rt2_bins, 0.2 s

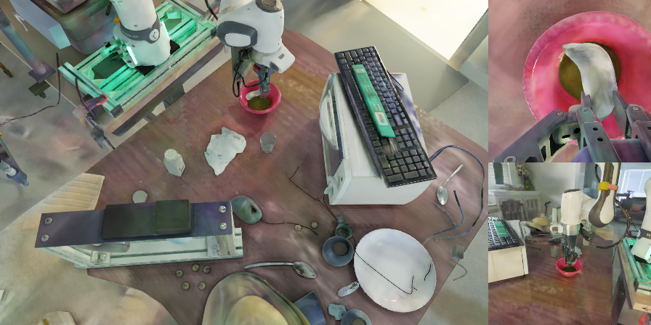R 380 150 62, 0 -1 -100, -68 73 -1, 26. Camera 812 -442 965, -30 34 -89, 76 65 -1

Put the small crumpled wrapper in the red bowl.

0 128 128 117 128 128 128 255
